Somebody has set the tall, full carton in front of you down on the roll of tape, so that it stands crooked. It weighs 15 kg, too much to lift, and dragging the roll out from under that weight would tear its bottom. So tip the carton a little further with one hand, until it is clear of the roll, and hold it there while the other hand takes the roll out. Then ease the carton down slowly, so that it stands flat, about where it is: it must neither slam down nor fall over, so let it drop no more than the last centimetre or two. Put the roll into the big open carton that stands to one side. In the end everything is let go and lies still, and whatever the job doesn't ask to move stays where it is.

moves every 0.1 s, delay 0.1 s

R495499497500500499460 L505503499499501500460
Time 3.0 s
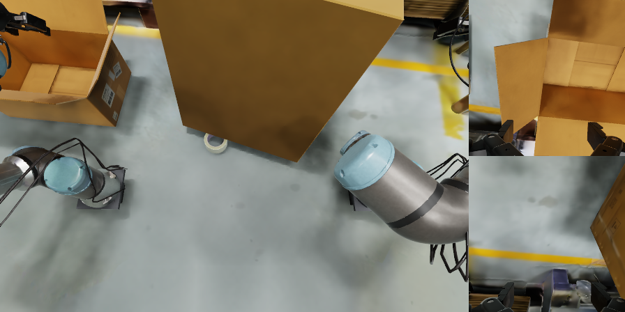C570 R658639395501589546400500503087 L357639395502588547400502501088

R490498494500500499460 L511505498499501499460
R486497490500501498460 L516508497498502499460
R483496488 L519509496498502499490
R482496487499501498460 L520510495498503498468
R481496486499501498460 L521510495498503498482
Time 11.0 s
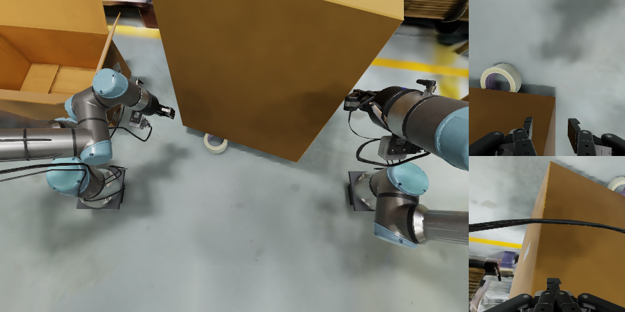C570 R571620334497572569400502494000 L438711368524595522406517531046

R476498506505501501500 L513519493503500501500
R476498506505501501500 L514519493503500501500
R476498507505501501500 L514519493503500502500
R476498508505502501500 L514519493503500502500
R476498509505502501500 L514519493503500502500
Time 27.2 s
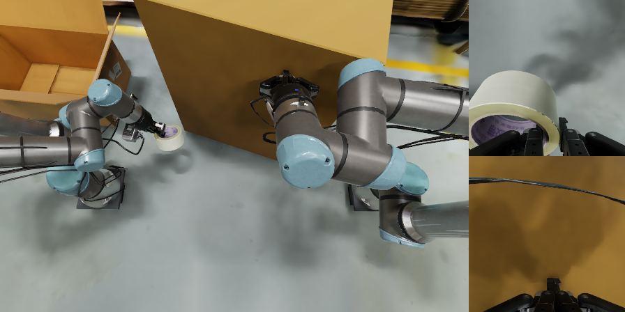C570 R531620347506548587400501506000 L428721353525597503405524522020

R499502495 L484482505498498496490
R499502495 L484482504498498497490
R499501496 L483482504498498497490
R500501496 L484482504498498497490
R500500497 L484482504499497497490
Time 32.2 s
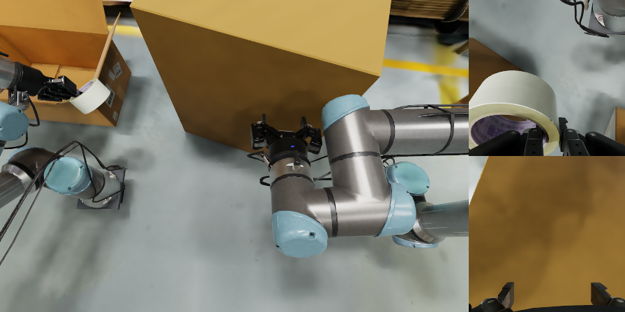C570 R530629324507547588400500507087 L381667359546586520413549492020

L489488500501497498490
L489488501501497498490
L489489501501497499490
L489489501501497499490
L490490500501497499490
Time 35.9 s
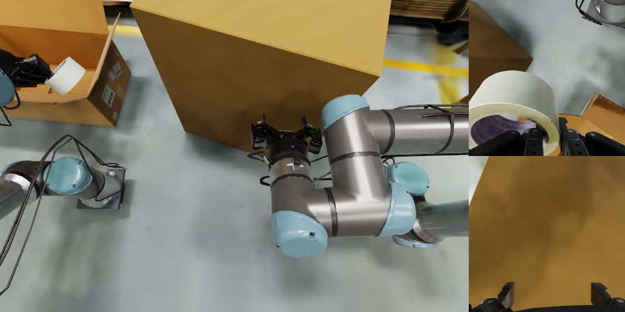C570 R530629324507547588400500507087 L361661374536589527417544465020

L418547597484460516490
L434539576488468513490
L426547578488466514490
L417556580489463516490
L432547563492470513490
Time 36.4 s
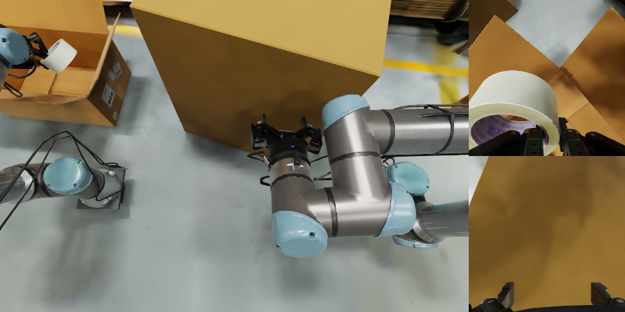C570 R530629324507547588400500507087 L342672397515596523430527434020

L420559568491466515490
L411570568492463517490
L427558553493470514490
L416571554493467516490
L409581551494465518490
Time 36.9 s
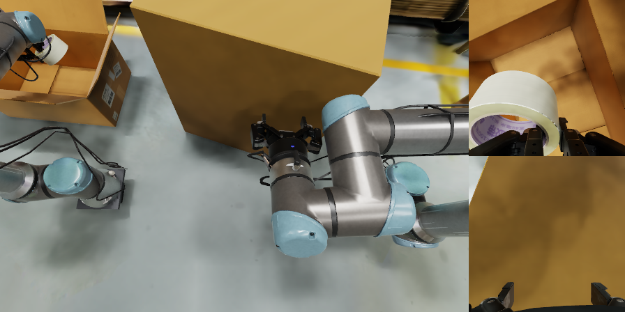C570 R530629324507547588400500507087 L318690416493599515454510412020

L426567539496472515490
L418578537496469517490
L415585532497468519490
L409595527497466521490
L428576519498473517490
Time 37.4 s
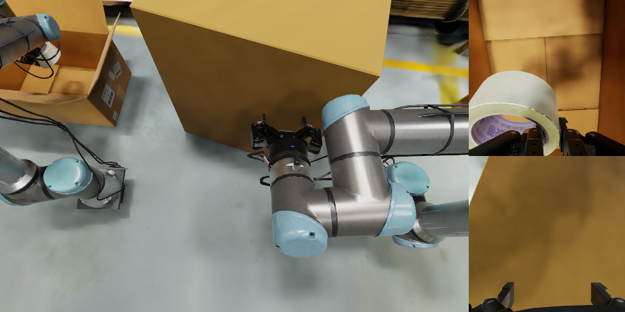C570 R530629324507547588400500507087 L291716430471596503488499401020

L429578513499474517490
L433577507499476516490
L435577502500477517490
L441573499500479516490
L451562496500482514490
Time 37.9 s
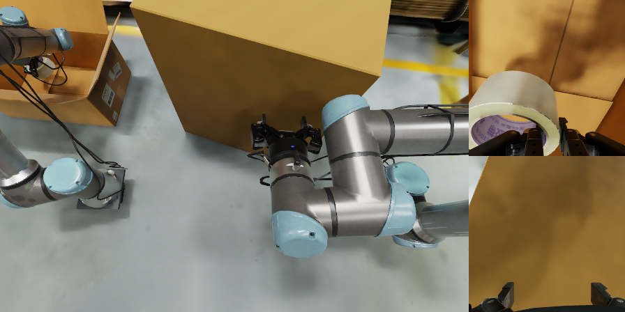C570 R530629324507547588400500507087 L271737433457590492513498401020

L464546496500487510490
L477530497500491507490
L486517498500495504490
L493508499500497502490
L496504499
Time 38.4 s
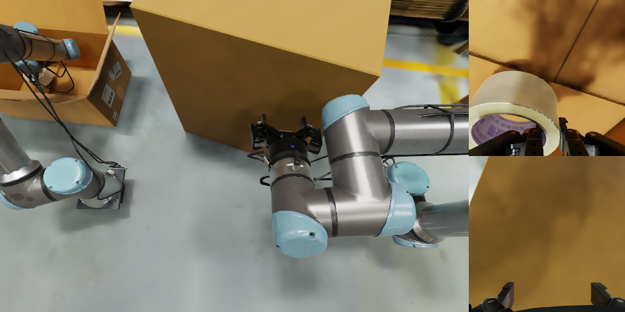C570 R530629324507547588400500507087 L261750432450585486526499403020

L498501500
hold
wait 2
L500505500
L500510500
L500513500
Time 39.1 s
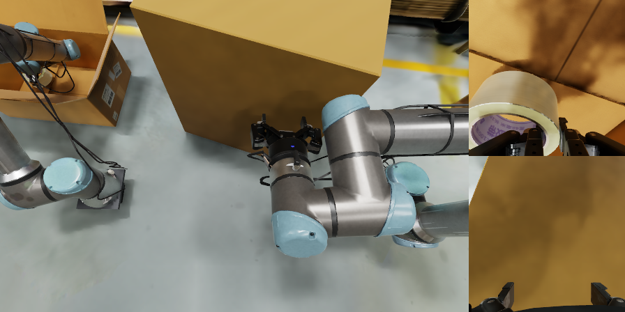C570 R530629324507547588400500507087 L260752431449585485527499404020

L500515500
L500515500
L500515500
L501515500
L501514500
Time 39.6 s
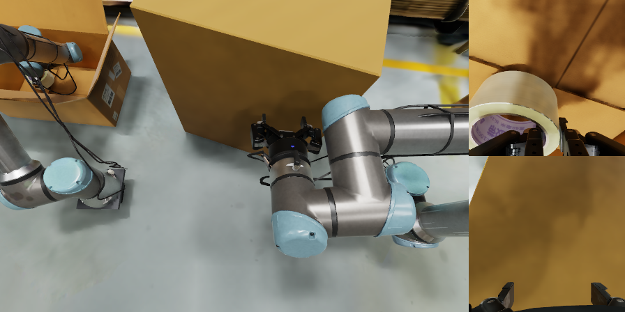C570 R530629324507547588400500507087 L260756432449585485527499404020

L501510499500501500523
L501507499500501500523
L501504499500501500523
L501502500500500500523
L501501500500500500520
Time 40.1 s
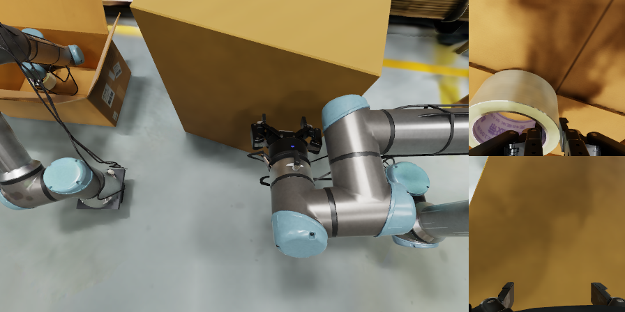C570 R530629324507547588400500507087 L260758431449585486527499404030

L501501500500500500505
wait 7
L502495501
L504490501
L506485502
L506480502
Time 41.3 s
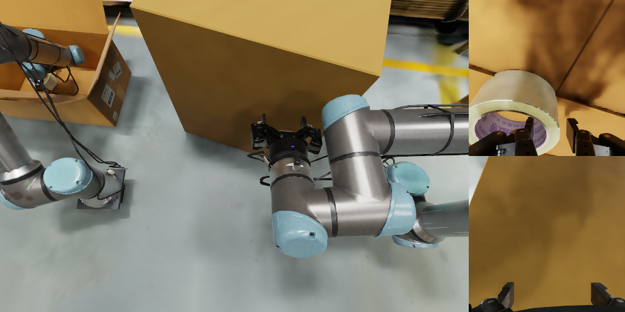C570 R530629324507547588400500507087 L261758432449585485527499404043

L506478502
L505477501
L504476501
L503476501
L502476501500500500540
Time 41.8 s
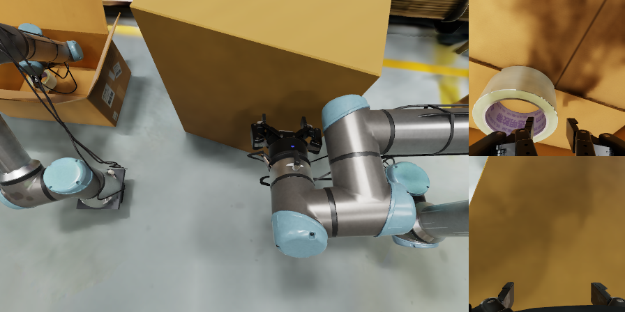C570 R530629324507547588400500507087 L263751432449585485527499404043

L501476501500500500540
L501481501501500500540
L500486501501500500540
L500491501501500500536
L500495501500500500522
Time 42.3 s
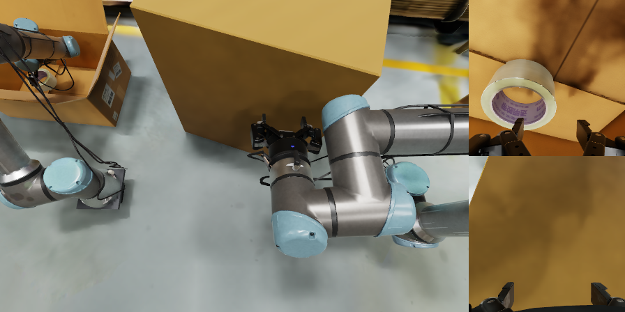C570 R530629324507547588400500507087 L263746432449585486527500404073

L500497500500500500507
L500498500500500500505
L500498501
L500498501
hold
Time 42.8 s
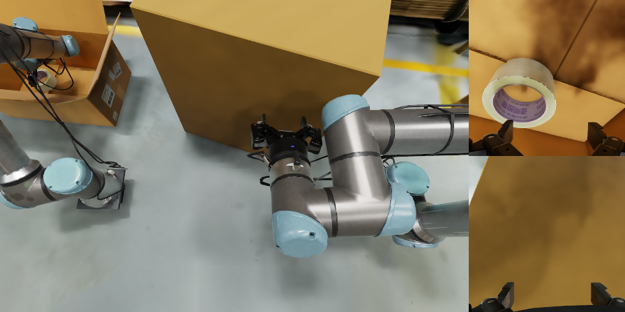C570 R530629324507547588400500507087 L263746432449585486527500404088

hold
L500492502
L498470507
L497437512
L496401515
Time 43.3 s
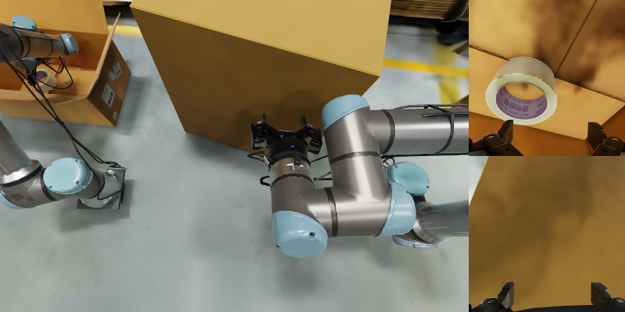C570 R530629324507547588400500507087 L263743433449585486527500404088

L497369512
L498389508
L500377500
L502374491
L504376485
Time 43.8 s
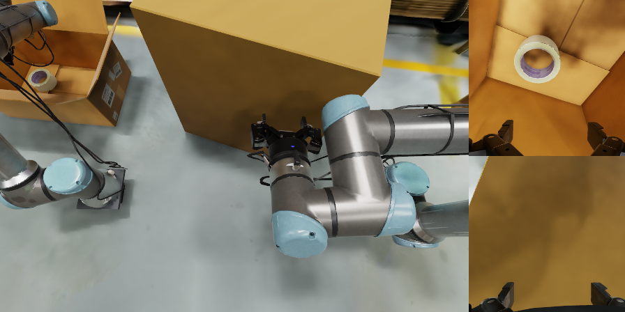C570 R530629324507547588400500507087 L262710436449585486527500404088

L504395484
L504427487
L502456491
L501478495
L501490497
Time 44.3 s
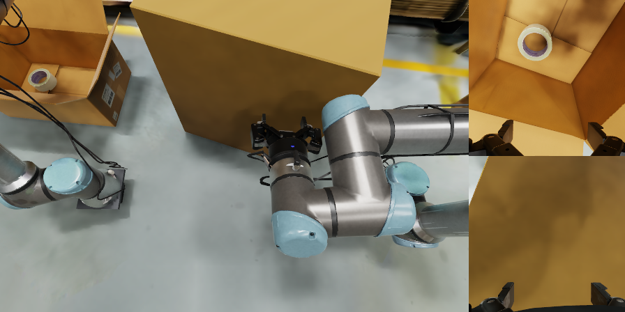C570 R530629324507547588400500507087 L263682433449585486527500404088

L500496499
hold
hold
hold
hold
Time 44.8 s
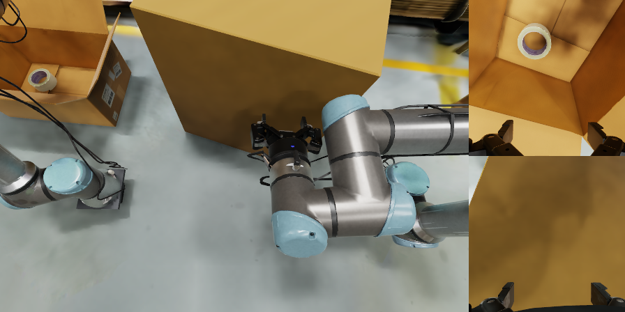C570 R530629324507547588400500507087 L263680432449585486527500404088

hold
hold
hold
hold
hold
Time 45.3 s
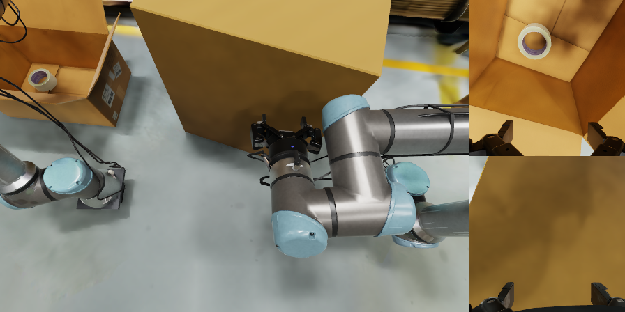C570 R530629324507547588400500507087 L263680432449585486527500404088

hold
hold
hold
hold
hold
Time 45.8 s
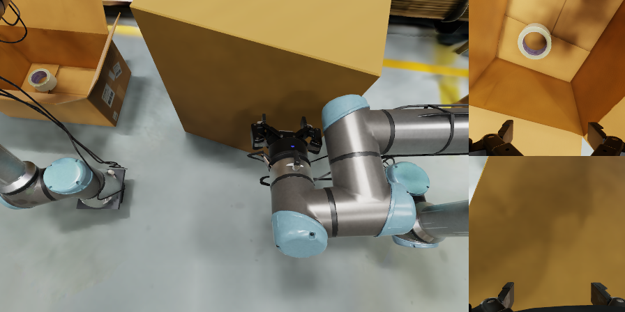C570 R530629324507547588400500507087 L263680433449585486526500404088

done
